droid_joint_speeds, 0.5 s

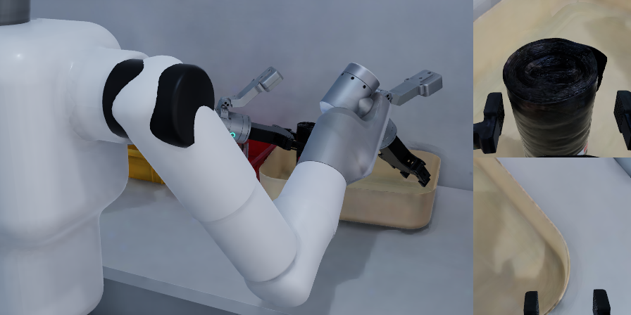R joints 30 15 0 -93 68 61 -70, 583 -369 131, 64 -31 -70, -48 -88 -5, 36. L joints -53 3 56 -57 -38 18 -6, 654 -127 130, 68 -67 -31, -70 -71 0, 69. Camera -533 -595 588, 82 44 -36, 47 -88 0

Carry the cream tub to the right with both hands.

[0.00, 0.00, 0.00, 0.00, 0.00, 0.00, 0.00, 0.49, 0.11, 0.26, -0.03, -0.46, -0.04, 0.19, 0.04, 0.50]
